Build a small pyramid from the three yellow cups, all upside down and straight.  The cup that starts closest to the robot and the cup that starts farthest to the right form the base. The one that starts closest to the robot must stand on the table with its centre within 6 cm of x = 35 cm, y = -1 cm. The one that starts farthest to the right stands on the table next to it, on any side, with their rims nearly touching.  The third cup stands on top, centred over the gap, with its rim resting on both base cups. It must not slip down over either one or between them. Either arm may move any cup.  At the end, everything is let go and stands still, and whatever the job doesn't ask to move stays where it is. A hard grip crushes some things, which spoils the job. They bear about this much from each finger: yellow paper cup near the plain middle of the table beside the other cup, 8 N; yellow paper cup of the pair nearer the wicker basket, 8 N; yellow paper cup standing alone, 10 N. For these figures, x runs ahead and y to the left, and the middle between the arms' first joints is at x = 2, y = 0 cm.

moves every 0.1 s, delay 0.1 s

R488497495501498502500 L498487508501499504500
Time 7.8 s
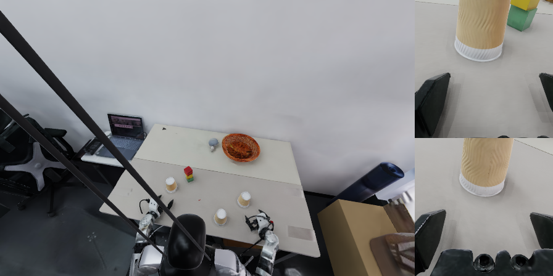C546 R570736333475543587594488533083e556715254 L447738356539526588592486463082e430726271

R477494489502497504500 L497474517503498508500
R460488482504495506500 L496466521503498510500
R453483480505494507500 L495467520503497510500
R445480478506492508500 L496481512501498506500
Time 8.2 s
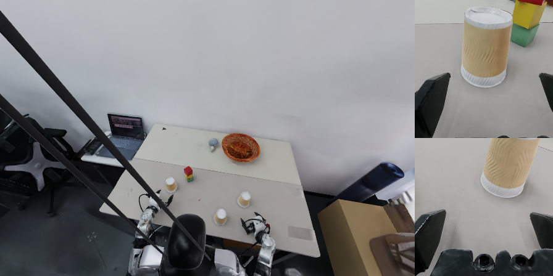C546 R558734328469540586592492537083e552715248 L446728362536525590593497464082e428725276

R443479477506491508500 L497492505500499503500
R445481477506492508500 L498499500
R447483479505492508500 L498498501
R456486483504493507500 L498498501
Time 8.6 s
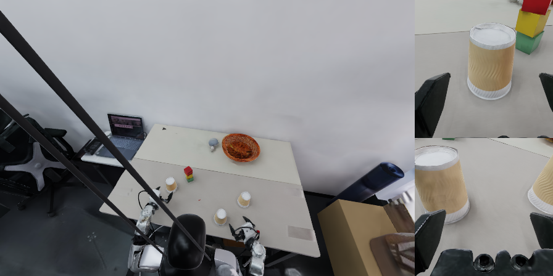C546 R543729321460533585590497544083e545714239 L446726363534527590593499464082e427724279

R463488486504494506500 L498498501
R477493492503496504500 L499498500
R488497496501498502500
R495499498
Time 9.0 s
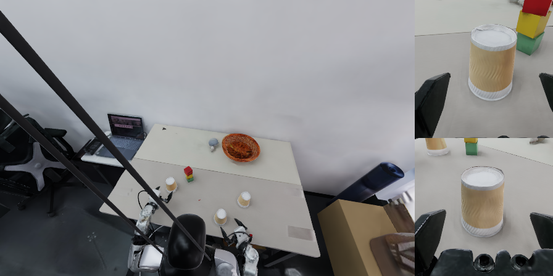C546 R532725317453526584587499549083e540713235 L446726364534526590594500465082e427724279

R496500498
R497501499
R497501499
R498501499
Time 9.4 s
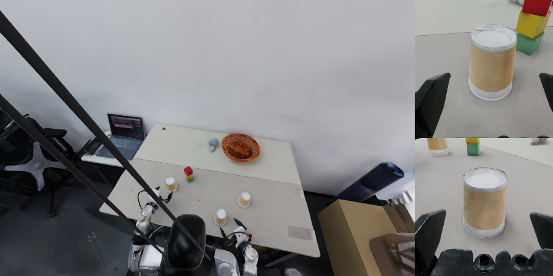C546 R531725317453527584587500549083e540713235 L446726364534526590594500465082e427724279

hold
hold
hold
R492503510500500501495
R485507521500500501495
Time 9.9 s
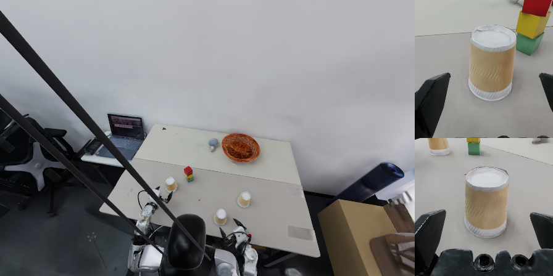C546 R531726318453526584587501549081e540715237 L446726364534526590594500465082e427724279

R479511530500500500495
R478514532499500499495
R481513527498500499495
R485513522
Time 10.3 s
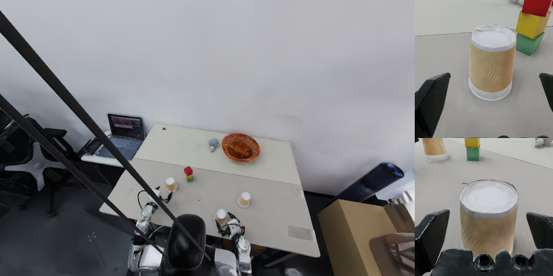C546 R525728328452524584587501549074e542720243 L446726364534526590594500465082e427724279

R492509512
R497505506
R500502502
hold
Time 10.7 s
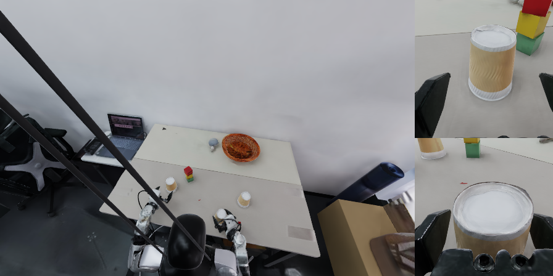C546 R522730332452527584587502549073e543723248 L446726364534526590594500465082e427724279

hold
hold
hold
hold
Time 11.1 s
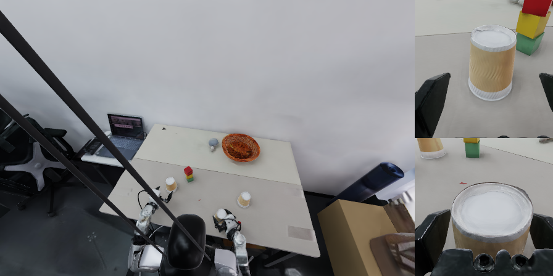C546 R522730332452527584587502549073e543723248 L446726364534526590594500465082e427724279

hold
hold
R500500500501500500495
R500500499500500500495
R500499499501500500495
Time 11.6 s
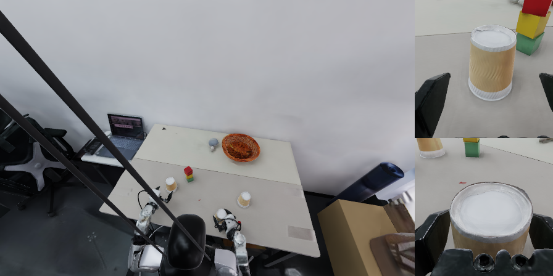C546 R522730332453527584587501549069e543723249 L446726364534526590594500465082e427724279

R499500499500500500495
R500499500500500500495
R499499500500500500495
R500500499500500500495
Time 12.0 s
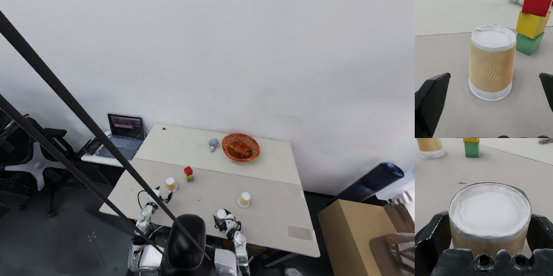C546 R522730332453527584587501549062e543723249 L446726364534526590594500465082e427724279

R500500500500500500495
hold
hold
R500500500500500500508
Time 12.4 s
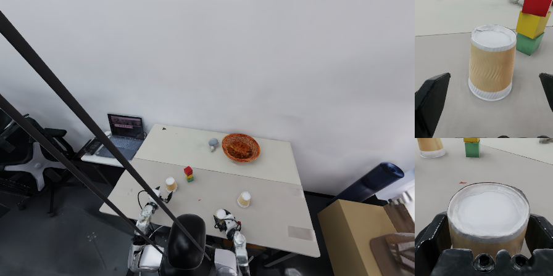C546 R522730332453527584587501549061e543723249 L446726364534526590594500465082e427724279

R495492504
R490483508
R474482519
R462487527
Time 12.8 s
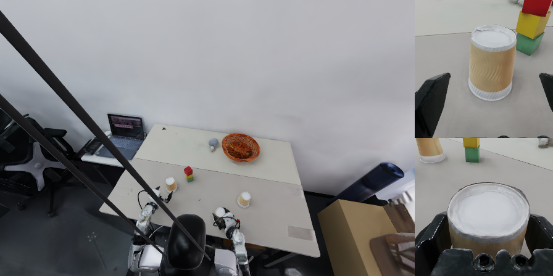C546 R519725336453525585588499548061e543726256 L446726364534526590594500465082e427724279

R450498534
R445507536496499500500
R447514535496499499500
R450516533496499498500
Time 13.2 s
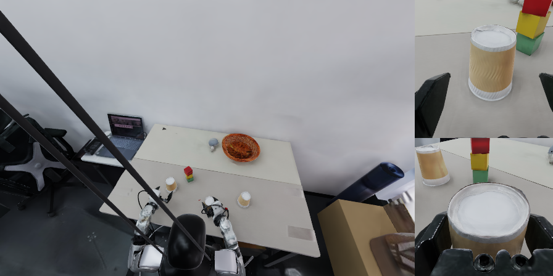C546 R504723348452523585587501549061e539731272 L446726364534526590594500465082e427724279

R459513528497500497500
R465509524
R480506514
R490502506
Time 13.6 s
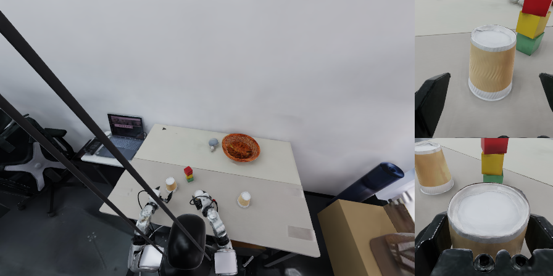C546 R490727358453528584587501549061e531731284 L446726364534526590594500465082e427724279

R496499501
R497496501
R497496501
R497496501
R498497501
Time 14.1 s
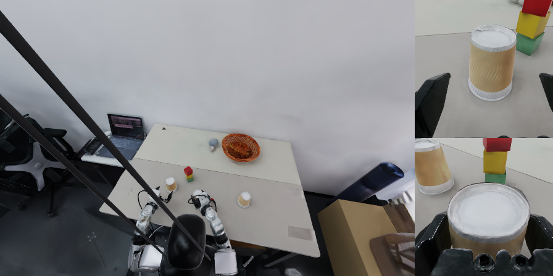C546 R490727359453528584587500549061e530731285 L446726364534526590594500465082e427724279

R499498501
hold
hold
R500504500
R500509500
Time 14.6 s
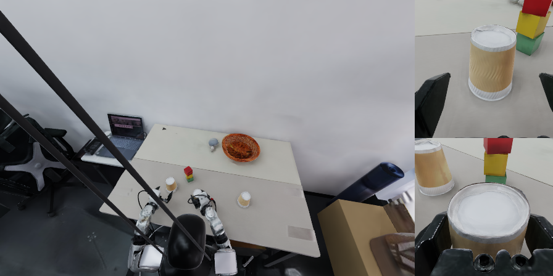C546 R489727359453528584587500549061e530731285 L446726364534526590594500465082e427724279

R501511500
R501512499
R501507499
R501504499
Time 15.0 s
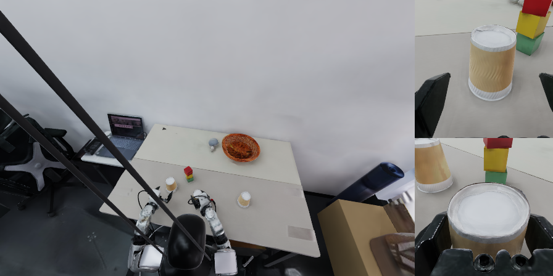C546 R489730359453527584587500549061e530731284 L446726364534526590594500465082e427724279

R501502499
R501503499
R501502499
R501502499
R500502499
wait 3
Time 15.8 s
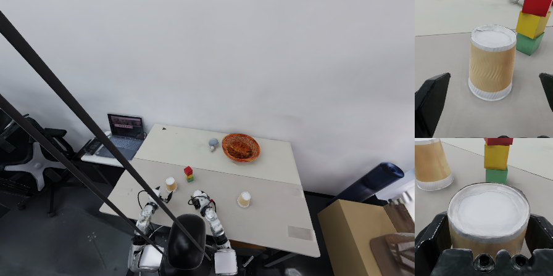C546 R489730359453527584587500549061e530732284 L446726364534526590594500465082e427724279

hold
R500500500500500500521
R501500500500500500521
R507497490500500500513
R513494480
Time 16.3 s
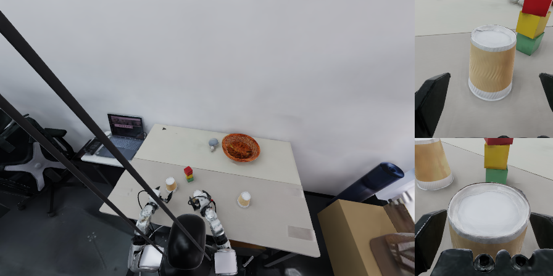C546 R490730358453528584587500549081e531732282 L446726364534526590594500465082e427724279

R526488467
R534484460
R546483457502502502500
R551483459503505502500
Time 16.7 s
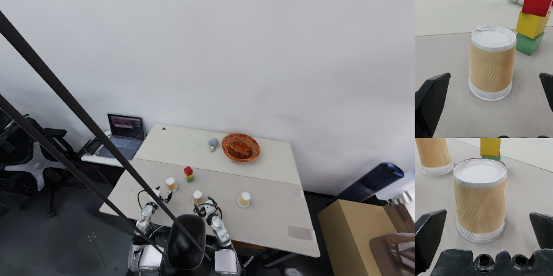C546 R501729344454530584588500548081e538730269 L446726364534526590594500465082e427724279

R560485469503508502500
R565486478504510501500
R571489491504511501500
R574491498504512500500e514480478
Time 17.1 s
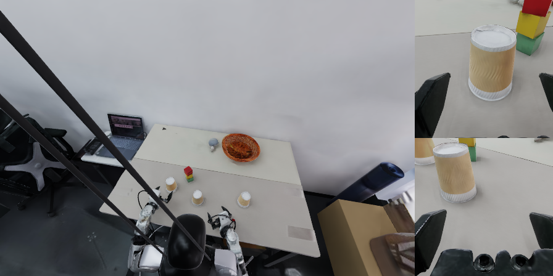C546 R519727334461529587592501540081e543725253 L446726364534526590594500465082e427724279

R577495508503513500500e518486494
R578497512502513500500
R574497516501513501500
R570498517500512500500
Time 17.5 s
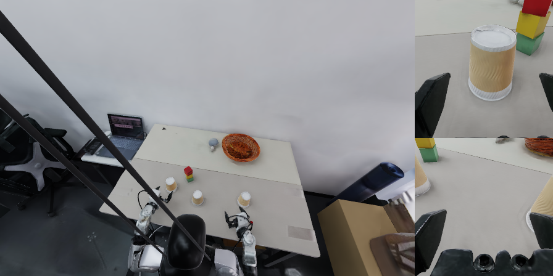C546 R543726336473527592596500528081e548721250 L446726364534526590594500465082e427724279

R558499515500511501500
R549499512500510501500
R531499505500506501500
R518497501501504500500
